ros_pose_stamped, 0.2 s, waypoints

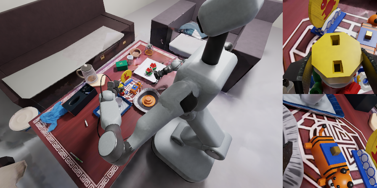R 394 -73 159, 50 80 -33, 80 -28 53, 97. L 497 166 210, 41 -65 -64, -85 -53 -1, 46. Camera -49 535 1035, 36 -43 -83, -76 -65 0
right_pose: {position: {x: 0.3943, y: -0.0730, z: 0.1589}, orientation: {x: -0.566, y: -0.587, z: -0.566, w: 0.118}}
right_gripper: {position: 0.0965}
left_pose: {position: {x: 0.4966, y: 0.1656, z: 0.2097}, orientation: {x: 0.790, y: -0.442, z: 0.372, w: 0.204}}
left_gripper: {position: 0.0461}

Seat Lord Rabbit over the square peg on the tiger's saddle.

right_pose: {position: {x: 0.3987, y: -0.0720, z: 0.1549}, orientation: {x: -0.570, y: -0.587, z: -0.566, w: 0.100}}
right_gripper: {position: 0.0976}
left_pose: {position: {x: 0.4943, y: 0.1375, z: 0.2097}, orientation: {x: 0.772, y: -0.473, z: 0.364, w: 0.218}}
left_gripper: {position: 0.0320}
